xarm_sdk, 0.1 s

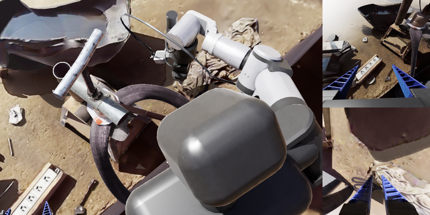R 393 -224 46, -12 14 -98, 65 -74 -19, 27. L 237 415 246, 75 -30 -59, -37 -93 1, 103. Camera 45 91 1168, 25 -16 -95, -53 -85 0
right.set_servo_cartesian([393.3, -224.4, 46.2, -169.2, 0.1, 41.3])
right.set_gripper_position(226)
left.set_servo_cartesian([237.1, 415.2, 245.9, 179.2, -53.9, -21.0])
left.set_gripper_position(850)

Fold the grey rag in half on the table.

right.set_servo_cartesian([391.4, -224.1, 40.4, -169.2, 0.1, 41.3])
right.set_gripper_position(225)
